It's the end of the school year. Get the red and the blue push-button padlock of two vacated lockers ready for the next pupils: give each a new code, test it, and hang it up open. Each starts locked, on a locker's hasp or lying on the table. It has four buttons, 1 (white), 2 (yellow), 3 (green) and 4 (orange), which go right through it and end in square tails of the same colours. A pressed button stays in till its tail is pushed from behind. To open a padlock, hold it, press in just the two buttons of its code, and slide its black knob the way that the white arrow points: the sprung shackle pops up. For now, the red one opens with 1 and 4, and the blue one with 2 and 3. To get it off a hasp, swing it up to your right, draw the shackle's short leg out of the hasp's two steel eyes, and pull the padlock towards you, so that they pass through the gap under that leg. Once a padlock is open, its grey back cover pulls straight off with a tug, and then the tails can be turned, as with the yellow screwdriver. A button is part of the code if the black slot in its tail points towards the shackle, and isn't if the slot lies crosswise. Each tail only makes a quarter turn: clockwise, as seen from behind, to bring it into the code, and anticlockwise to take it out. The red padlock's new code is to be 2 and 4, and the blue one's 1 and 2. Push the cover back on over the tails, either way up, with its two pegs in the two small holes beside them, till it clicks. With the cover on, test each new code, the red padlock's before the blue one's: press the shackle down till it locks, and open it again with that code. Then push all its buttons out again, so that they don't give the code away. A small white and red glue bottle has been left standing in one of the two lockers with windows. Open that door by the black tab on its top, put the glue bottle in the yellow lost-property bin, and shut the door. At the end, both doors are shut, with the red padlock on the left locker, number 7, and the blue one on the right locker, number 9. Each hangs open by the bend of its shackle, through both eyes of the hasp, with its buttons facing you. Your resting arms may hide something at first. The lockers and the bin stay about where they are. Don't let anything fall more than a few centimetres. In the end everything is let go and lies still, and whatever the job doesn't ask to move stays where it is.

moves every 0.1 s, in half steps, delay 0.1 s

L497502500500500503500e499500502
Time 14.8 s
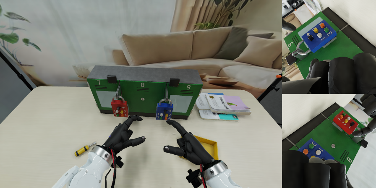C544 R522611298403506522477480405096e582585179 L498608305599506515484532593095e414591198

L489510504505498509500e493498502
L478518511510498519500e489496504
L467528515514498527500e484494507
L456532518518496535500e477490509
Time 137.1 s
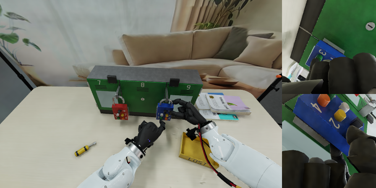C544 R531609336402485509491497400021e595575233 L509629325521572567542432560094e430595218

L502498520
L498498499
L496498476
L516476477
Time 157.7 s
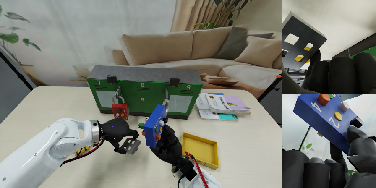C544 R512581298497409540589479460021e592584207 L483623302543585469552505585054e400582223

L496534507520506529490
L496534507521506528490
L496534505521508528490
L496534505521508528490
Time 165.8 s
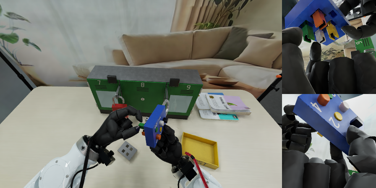C544 R512581298497409540589479460021e592584207 L497569292583448480536522591018e411590198

L501502498498502499493
L501504498
L503504497
L503502497
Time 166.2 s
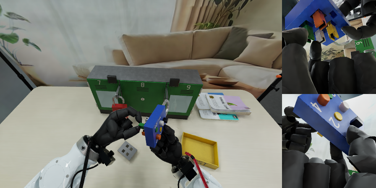C544 R512581298497409540589479460021e592584207 L497569292582447480536522591010e411590198

hold
L501502498499500502492
L501502498499500502492
L501504498
L501504498
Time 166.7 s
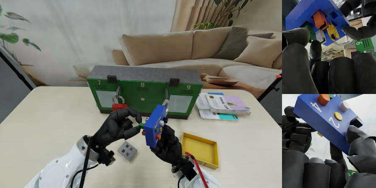C544 R512581298497409541589479460021e592584208 L497569292583447480536523590007e410590198

L501504498
R496498502509498492490 L495508496486506504497
R493496505520498485490 L491514495474512507497
R493494505525496482490 L488514495471514510497
R491494505525496482490 L488514495470514511497
R491492505522496482490 L487514494470514511497
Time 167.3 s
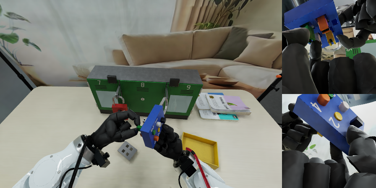C544 R511580298486405528588475459021e593584211 L495571291583447483542540581007e406587199

R492492504522496482490 L487514494471514510497
R492490504525498482490 L487514494473516511497
R492490504525498482490 L488514495471516513497
R490490502524498483490 L487512497471516513497
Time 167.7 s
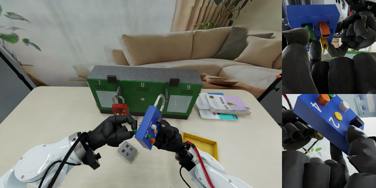C544 R509579298472405510585470456021e593583216 L493574290585450486546560565007e399583201

R490490502524498483490 L488512495474518512497
R489490504522498482490 L487512497474518512497
R489490501522496482490 L487514497473518514497
R489490501522498482490 L487514497474518515497
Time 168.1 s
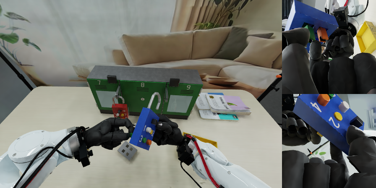C544 R506578298460409493582467453021e594581221 L490576289588455484547576545007e395580207

R489490501522498482490 L488514495474520515497
R495494503513500490490 L493508496485512509515
R501496506 L497502500496504502515
R502500504 L500504497499502502508
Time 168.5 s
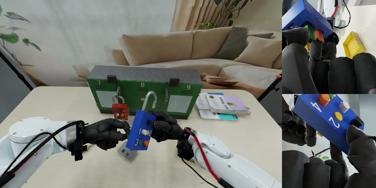C544 R504576297452414481580466450021e595579224 L488578289589459481545584530011e392577213

hold
hold
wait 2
L492504504
L486506507
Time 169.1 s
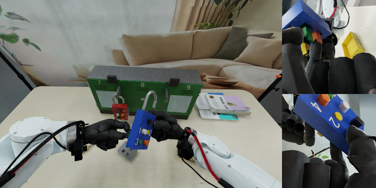C544 R504576298452414482580466450021e595579224 L488578289590460481544585529016e392577213

L485508511
L485506511
L485506511
L485504511
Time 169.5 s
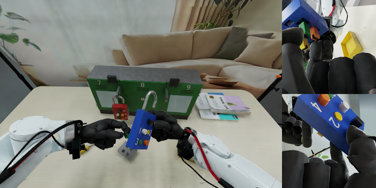C544 R504576298452414482580466450021e595579224 L486580290589460481544585529016e391576213

L487504510
L491502508
L495502506
L497500503
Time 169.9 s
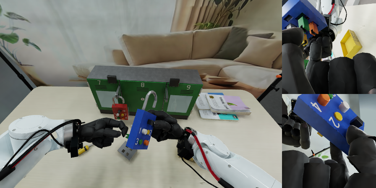C544 R504576298452414482579466450021e595579224 L484581291590460481544585529016e391576214

hold
hold
L509492502505496494483
L519482505512494489483
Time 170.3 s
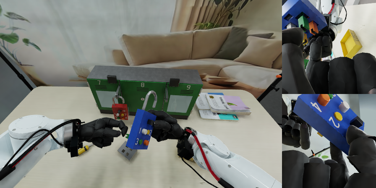C544 R504576298452414482579466450021e595579224 L484580292589459481545584530008e391576214

L523484498506496492500
L519490490
L519492487
L519490487
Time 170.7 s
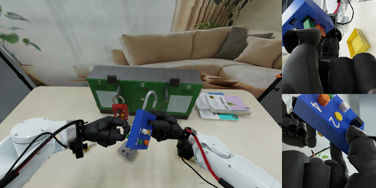C544 R504576298452414482579466450021e595579224 L488578291588457482547581535000e393578213

L497502500
L477512515
L490514531
L512506539
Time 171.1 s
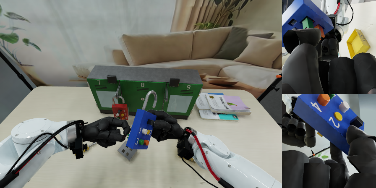C544 R504576298452414482579466450021e595579224 L487579292588457481547581534000e393578213

L528504536
L528506536
L523500516
L520494498
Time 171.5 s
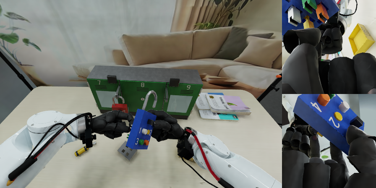C544 R504576298452414482579466450021e595579224 L491579299588457482547581534000e398581219

L520492488
L520492485
L497504500
L477512515
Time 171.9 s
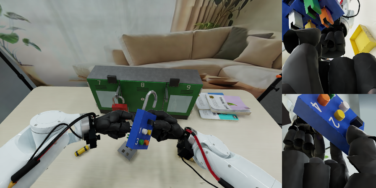C544 R504576298452414482579466450021e595579224 L494578298588457482547581534000e399581220

R501500498500500497490 L471516523503502503500
R503502500498500496490 L475510521506504505500
R504502501495500491490 L486504514512508510514
R507504501493500486490 L494500508518512512509
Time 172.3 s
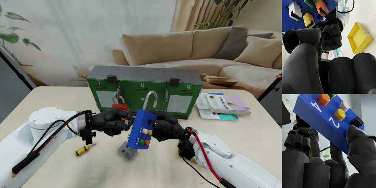C544 R505577298449416483578463450021e597578223 L490580301589460478546581536001e397579223

R510506500491502482490 L500494503523516516511
R510506500490502481490 L504492501526518519507
R511506499491502482490 L506490499527518520511
R512508502491504482490 L504492498526516522509
